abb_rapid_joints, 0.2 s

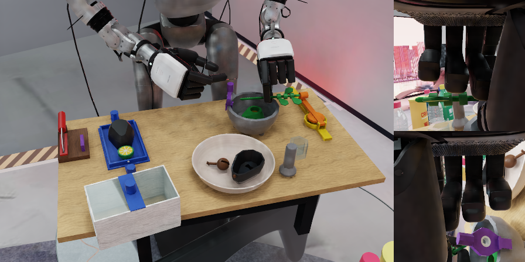R joints 15 -46 22 -28 -17 -28 -27, 76 29 334, -6 99 -13, 100 5 -4, 34, tips 5 91 209, -10 171 199, -14 78 131, -32 79 122, -51 87 115. L joints 10 44 -24 -13 69 19 68, 136 147 269, 33 -43 -84, -72 46 -52, 3, tips -58 -110 197, -68 -151 184, -50 -79 119, -66 -78 108, -83 -83 96. Camera 949 -281 874, -76 22 -62, 28 96 0
T_ROB_R: MoveAbsJ [15.1,-45.9,22.1,-27.8,-16.7,-27.8,-26.7], vmax, fine, tool0;
T_ROB_R: g_MoveTo 33.6;
T_ROB_R: Set_thumb [5.3,90.5,208.8];
T_ROB_R: Set_index [-9.9,171.4,199.3];
T_ROB_R: Set_middle [-14.3,78.3,130.8];
T_ROB_R: Set_ring [-31.7,79.4,121.8];
T_ROB_R: Set_little [-51.5,87.1,115.3];
T_ROB_L: MoveAbsJ [10.2,43.7,-23.9,-12.9,68.7,18.7,68.0], vmax, fine, tool0;
T_ROB_L: g_MoveTo 3.2;
T_ROB_L: Set_thumb [-58.3,-110.0,196.6];
T_ROB_L: Set_index [-68.3,-151.3,183.7];
T_ROB_L: Set_middle [-49.7,-79.3,119.1];
T_ROB_L: Set_ring [-65.6,-78.4,108.1];
T_ROB_L: Set_little [-83.2,-83.2,95.7];

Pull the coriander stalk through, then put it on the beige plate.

T_ROB_R: g_MoveTo 35.4;
T_ROB_R: Set_thumb [5.2,90.9,208.9];
T_ROB_R: Set_index [-9.9,171.0,199.3];
T_ROB_L: MoveAbsJ [10.3,42.3,-25.5,-13.6,71.2,20.0,67.8], vmax, fine, tool0;
T_ROB_L: g_MoveTo 0.0;
T_ROB_L: Set_thumb [-58.3,-109.7,196.6];
